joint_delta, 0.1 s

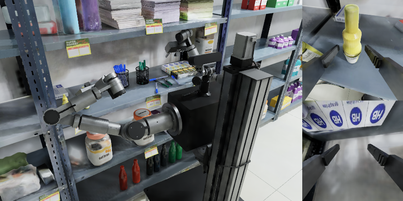R joints -8 121 -96 67 -25 -108 19, 726 -219 99, 72 -6 -69, 8 100 0, 64. L joints -55 27 -8 -138 -97 111 -87, 441 482 61, 74 26 -62, 33 -94 0, 58. Torso joints 311. Base. Camera -654 663 638, 77 -40 -49, -46 -89 0

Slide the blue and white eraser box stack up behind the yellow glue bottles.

R500500500500500500500501 L487511498531490509515499
